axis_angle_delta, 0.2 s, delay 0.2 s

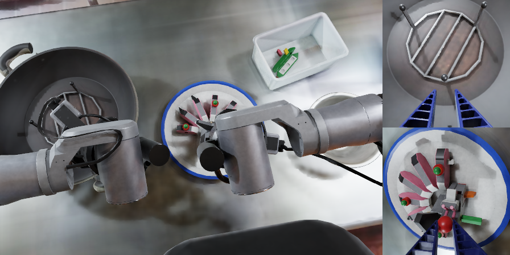R 353 -91 105, 33 -9 -94, -90 27 -34, 20. L 403 205 120, 47 40 -79, 64 -77 0, 27. Camera 155 11 838, 30 -5 -95, -17 -99 0

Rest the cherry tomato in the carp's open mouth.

right position: 0.1 -0.1 -1.2; rotation: -0.29 0.93 -0.23 0.2; gripper: 1.4
left position: 0.0 0.0 0.0; rotation: 0.00 0.01 -1.00 0.1; gripper: 2.8
